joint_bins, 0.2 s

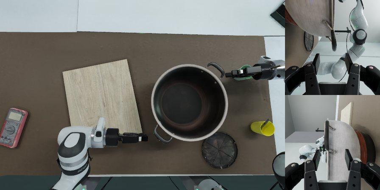R joints -24 45 -2 -76 71 67 -40, 641 -412 191, -7 99 -7, 5 -7 -100, 54. L joints -26 -5 -5 -148 -109 106 56, 356 -16 201, -3 -100 -4, 1 -4 100, 55. Camera 458 10 879, 12 -2 -99, 0 -100 2

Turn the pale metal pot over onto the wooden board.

128 128 130 127 135 132 132 159 128 128 128 128 127 127 128 160
